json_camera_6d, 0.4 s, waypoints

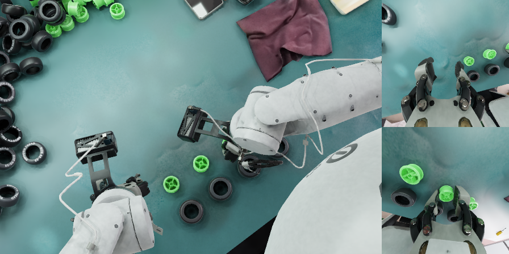R 86 35 972, -16 19 97, 33 -92 23, 34. L -135 113 862, -11 -14 98, 96 -26 7, 47. Camera 961, 0 -28 -96
{"right": {"position": [0.086, 0.035, 0.972], "rotation": [-0.930, -0.357, -0.083, 0.330, -0.915, 0.232], "gripper": 0.034}, "left": {"position": [-0.135, 0.113, 0.862], "rotation": [-0.249, -0.955, -0.164, 0.962, -0.263, 0.074], "gripper": 0.047}}

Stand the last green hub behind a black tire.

{"right": {"position": [0.087, 0.032, 0.964], "rotation": [-0.931, -0.355, -0.080, 0.330, -0.917, 0.226], "gripper": 0.048}, "left": {"position": [-0.135, 0.113, 0.862], "rotation": [-0.250, -0.954, -0.164, 0.962, -0.264, 0.075], "gripper": 0.048}}
